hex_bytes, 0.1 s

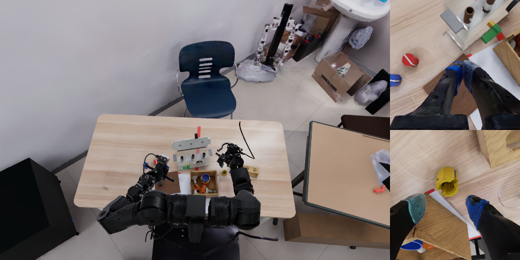R 182 1264 484, -8 99 -10, 82 0 -57, 44. L -134 1159 451, 35 71 62, 87 0 -49, 0. Camera 1324, 1 86 50, 100 -1 0

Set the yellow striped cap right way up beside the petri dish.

7F480A8577FC7F883884C800800800800800800FFF
